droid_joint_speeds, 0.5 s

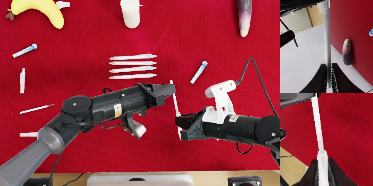R joints 13 80 -38 53 48 -33, 220 -110 184, 9 68 -73, 24 -72 -65, 10. L joints -37 108 -55 62 -38 66, 296 -79 199, 25 -90 -37, 16 41 -90, 5. Camera 257 -10 853, 5 0 -100, -2 -100 -1

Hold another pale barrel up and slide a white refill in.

[-0.02, 0.01, 0.00, 0.02, 0.00, -0.03, 1.00, 0.13, 0.22, -0.28, 0.51, -0.24, -0.64, 1.00]
